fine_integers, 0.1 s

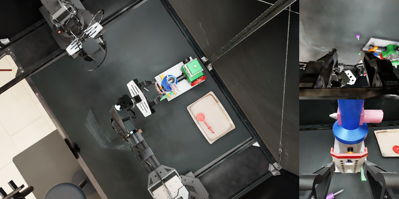R 159 16 144, 76 -5 -65, -7 -100 0, 50. L 40 246 200, 9 -57 -81, 99 17 -1, 44. Camera 92 -31 1059, 2 3 -100, 84 -55 0
15851,1587,14394,28284,-1001,13050,5011,3955,24573,19958,16826,20060,-5480,4427

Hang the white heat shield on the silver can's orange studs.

16454,1317,14191,28175,-1072,13034,796,3947,24567,19970,16817,20062,-5476,4520
